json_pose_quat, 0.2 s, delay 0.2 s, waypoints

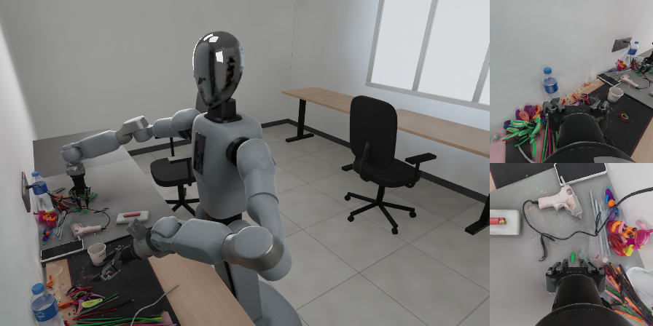R 439 -663 27, 5 13 -99, 92 -39 0, 28. L 495 24 174, 67 -53 -53, -62 -78 0, 90. Camera 549 940 927, -52 -74 -42, -82 57 0
{"right": {"position": [0.439, -0.663, 0.027], "rotation": [0.040, -0.832, -0.550, -0.058], "gripper": 0.028}, "left": {"position": [0.495, 0.024, 0.174], "rotation": [0.159, 0.826, -0.287, 0.458], "gripper": 0.090}}

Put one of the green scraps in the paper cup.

{"right": {"position": [0.437, -0.663, 0.021], "rotation": [0.038, -0.835, -0.546, -0.059], "gripper": 0.027}, "left": {"rotation": [0.159, 0.826, -0.286, 0.459]}}
